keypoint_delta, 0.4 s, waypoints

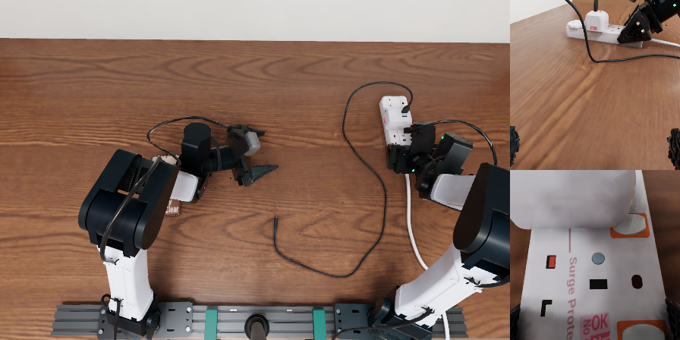R 409 784 367, -1 67 74, 100 -2 3, 69. L 38 728 328, 94 21 27, 28 -2 -96, 93. Camera 802, 1 93 36, 100 -2 0

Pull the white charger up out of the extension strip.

R412500466486500485448504507 L500500500500500500500499500
